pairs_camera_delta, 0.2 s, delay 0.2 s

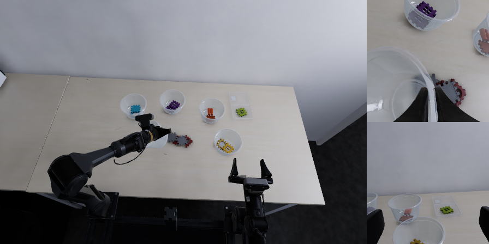R 254 158 849, 3 -87 50, 100 6 3, 100. L -110 37 1013, 30 -16 94, 93 -14 -33, 7. Camera 1052, 2 -50 -87

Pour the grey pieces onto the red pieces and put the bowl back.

R: position x=+0 y=+0 z=+0 | L: position x=-52 y=+19 z=+18 rotation rx=+2.0 ry=-25.2 rz=+21.8 grip=-4
